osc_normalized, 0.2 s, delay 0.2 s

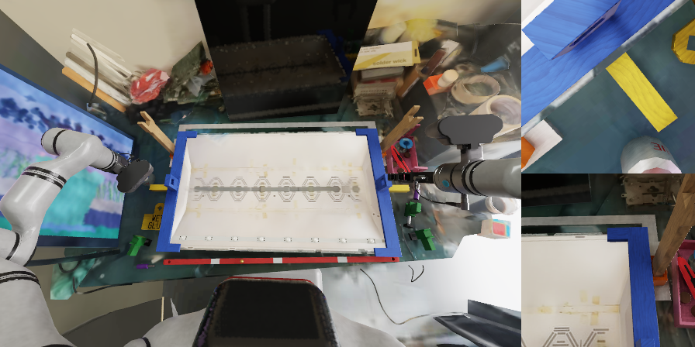R 337 -337 205, 34 1 -94, 1 -100 0, 53. L 399 474 71, 17 20 -96, -76 65 0, 32. Camera 146 -4 750, 35 6 -94, 2 -100 -6

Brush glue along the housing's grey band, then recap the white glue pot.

[-0.126, -0.210, 0.082, -0.001, 0.000, -0.005, -0.62, 0.005, -0.010, 0.117, -0.012, 0.002, 0.037, 1.00]
